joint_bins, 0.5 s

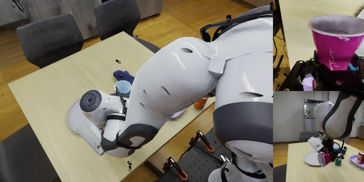R joints 72 21 -43 -140 -7 152 120, 447 179 146, 11 -26 -96, 99 11 8, 68. Camera 79 390 907, 48 -42 -77, -66 -75 0

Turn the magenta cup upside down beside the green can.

163 161 106 133 94 92 162 199
